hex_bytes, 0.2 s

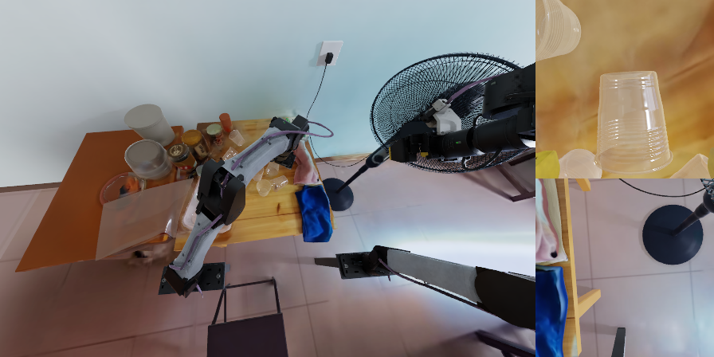R 410 330 258, -5 90 43, 100 2 8, 94. L 57 543 375, -7 95 32, 93 18 -32, 75. Camera 638, 3 89 46, 100 -3 0

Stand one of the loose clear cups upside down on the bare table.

8008008008008008000008038007FD800800800331
